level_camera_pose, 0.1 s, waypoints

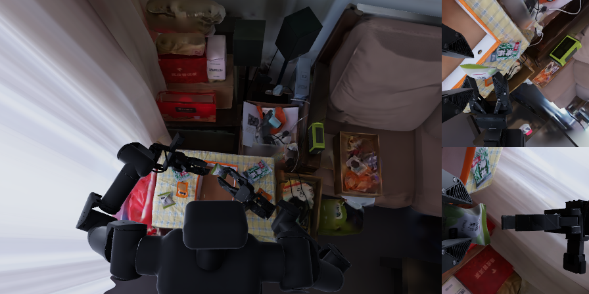R 14 1229 305, -75 11 65, 47 -61 64, 48. L -61 1188 316, 85 53 -8, 29 -57 -77, 44. Camera 1417, 0 94 33, 100 0 0
R504807326425511565547439564048 L485797329585553492529443423044

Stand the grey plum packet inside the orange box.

R503807327425511565546438564036 L489799329585553493530443423044
